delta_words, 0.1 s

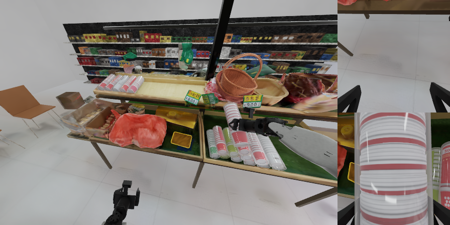R 423 437 471, -10 65 75, 98 18 -2, 75. L -234 734 223, -6 62 78, 99 12 -2, 89. Base. Head 0 36. Camera 865, 0 58 81, 100 0 0

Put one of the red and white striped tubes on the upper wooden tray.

R left 37 up 25 away 6 tipaway 2 ccw 2 tipleft 1 close 10 L right 0 B500500500
